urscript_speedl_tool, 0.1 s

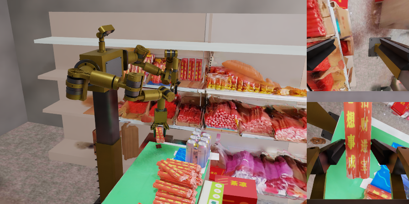R 43 871 1700, -3 97 26, 100 1 8, 55. L 179 762 2227, -2 100 -2, -35 -2 -94, 91. Camera 984, 0 34 94, 100 0 0

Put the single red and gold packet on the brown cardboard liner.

speedl(in_tool([0.000, 0.000, 0.000, 0.00, 0.00, 0.00]), a=5) # right
rq_move(137) # right
speedl(in_tool([0.068, 0.120, 0.042, -0.15, 0.17, 0.19]), a=5) # left
rq_move(1) # left
